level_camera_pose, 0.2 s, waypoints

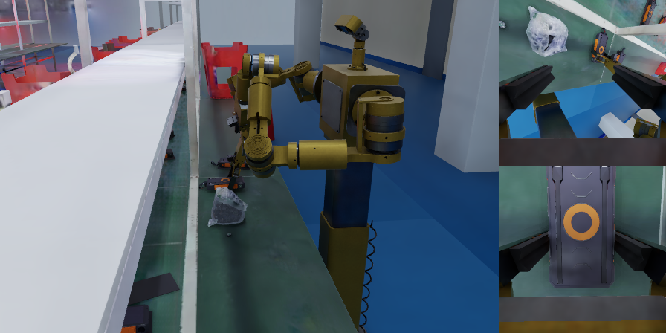R -95 752 1802, -33 94 -4, -10 0 100, 85. L -30 455 1484, -5 82 57, -26 -56 78, 90. Camera 760, 0 34 94, 100 0 0
R476688701467594496490500600085 L492614621495582557474444578090

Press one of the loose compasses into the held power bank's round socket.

R476688700466594495490501600066 L492614621495582557474444578091
